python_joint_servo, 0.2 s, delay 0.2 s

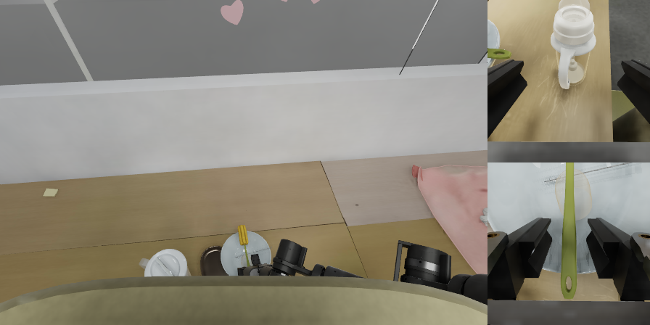R joints -67 97 20 -54 5 51 59, 399 -23 78, 34 20 -92, 20 -97 -14, 33. L joints -75 -77 157 -70 36 -2 -23, 243 2 103, 20 -79 -58, -97 -25 0, 77. Torso joints 409. Base. Camera 117 -1 1008, 66 0 -75, 0 -100 0
right.servo_j([-1.163, 1.688, 0.356, -0.947, 0.096, 0.883, 1.029])
right.gripper.move(0.033)
left.servo_j([-1.306, -1.350, 2.744, -1.217, 0.624, -0.038, -0.406])
left.gripper.move(0.077)
torso.move(0.409)
base.move(0.000, 0.000, 0.000)

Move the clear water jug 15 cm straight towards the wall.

right.servo_j([-1.164, 1.670, 0.350, -1.011, 0.096, 0.926, 1.037])
right.gripper.move(0.034)
left.gripper.move(0.078)
